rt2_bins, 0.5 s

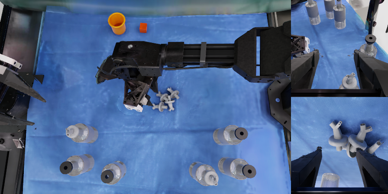R 8 9 67, -26 -32 -91, 93 -33 -15, 42. L -75 236 298, -32 -89 -33, -93 36 -6, 42. Camera -142 5 680, 24 4 -97, 1 -100 -4

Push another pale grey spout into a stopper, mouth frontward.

0 125 132 127 126 121 136 97 128 128 128 128 128 128 97
